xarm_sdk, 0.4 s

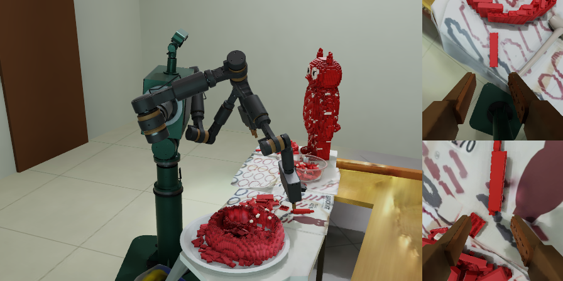R 539 -398 50, 17 23 -96, 18 -96 -20, 36. L 411 233 96, 30 13 -94, 37 -93 -1, 28. Base. Camera 340 -1841 816, -7 94 -34, 100 7 0
right.set_servo_cartesian([539.3, -398.4, 50.3, -168.2, -11.7, 8.2])
right.set_gripper_position(420)
left.set_servo_cartesian([411.1, 233.5, 95.6, -179.5, -19.4, 21.7])
left.set_gripper_position(335)
base.move(0.0, 0.0, 0.0)

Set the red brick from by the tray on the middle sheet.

right.set_servo_cartesian([517.3, -455.3, 53.3, -174.1, 0.5, 6.9])
right.set_gripper_position(417)
left.set_servo_cartesian([411.0, 233.6, 95.4, -179.5, -19.4, 21.8])
base.move(-0.2, 0.0, 0.0)
